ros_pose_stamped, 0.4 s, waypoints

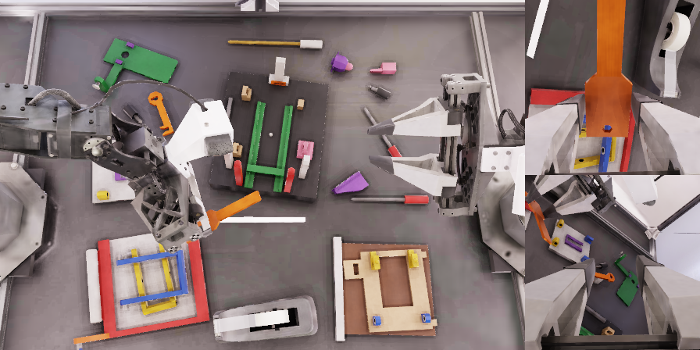R 24 -132 312, 5 98 -19, 75 9 66, 29. L -30 86 170, -26 -42 -87, -87 -30 40, 32. Camera -161 14 798, 30 -2 -96, -1 -100 1
right_pose: {position: {x: 0.0241, y: -0.1324, z: 0.3122}, orientation: {x: -0.329, y: -0.698, z: -0.587, w: 0.244}}
right_gripper: {position: 0.0290}
left_pose: {position: {x: -0.0299, y: 0.0863, z: 0.1704}, orientation: {x: 0.805, y: -0.536, z: 0.005, w: 0.254}}
left_gripper: {position: 0.0316}

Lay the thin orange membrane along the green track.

right_pose: {position: {x: 0.0429, y: -0.0967, z: 0.3293}, orientation: {x: -0.188, y: -0.795, z: -0.574, w: 0.052}}
right_gripper: {position: 0.0282}
left_pose: {position: {x: 0.0061, y: 0.0662, z: 0.2110}, orientation: {x: 0.752, y: -0.448, z: -0.001, w: 0.484}}
left_gripper: {position: 0.0189}
